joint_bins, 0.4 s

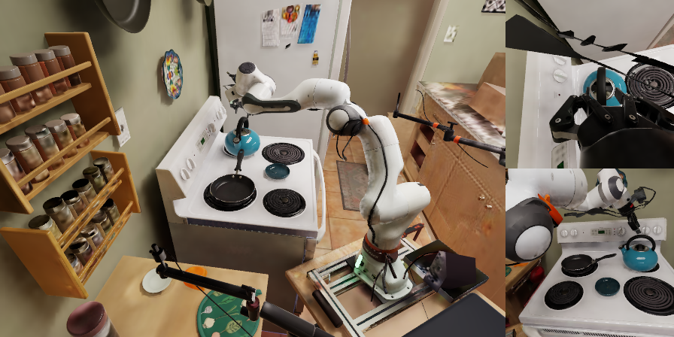R joints -3 38 36 -64 -47 120 -99, 814 221 241, 53 -14 -84, -62 -74 -26, 62. Camera -442 732 847, 74 -34 -58, -41 -91 0

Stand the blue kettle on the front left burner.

130 135 125 130 125 133 129 176
